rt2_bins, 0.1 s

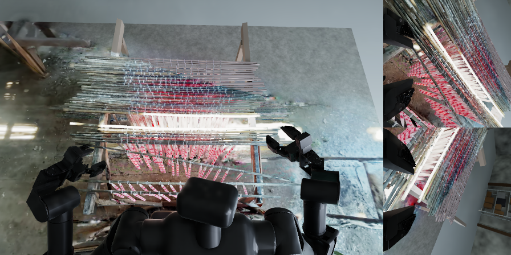R 425 -318 838, 78 39 -49, 50 -86 11, 64. L 301 437 846, 57 -36 -74, -65 -75 -14, 61. Camera 18 54 1859, 38 -1 -92, 1 -100 1

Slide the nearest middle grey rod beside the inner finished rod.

0 125 130 126 125 131 131 70 130 127 126 132 130 122 76
